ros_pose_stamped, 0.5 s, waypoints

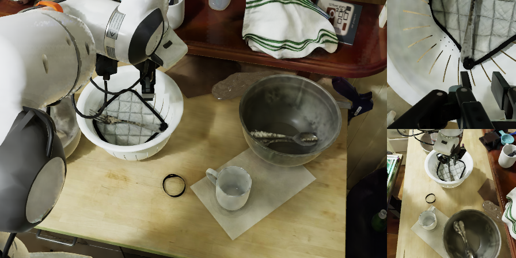R 505 25 210, -2 7 -100, 90 43 1, 28. Camera -53 -310 1025, 51 20 -84, 37 -93 0
pose: {position: {x: 0.5047, y: 0.0246, z: 0.2100}, orientation: {x: -0.533, y: -0.846, z: -0.022, w: 0.026}}
gripper: {position: 0.0283}

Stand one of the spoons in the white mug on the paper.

pose: {position: {x: 0.5739, y: -0.1841, z: 0.1965}, orientation: {x: -0.560, y: -0.822, z: 0.088, w: -0.048}}
gripper: {position: 0.0281}
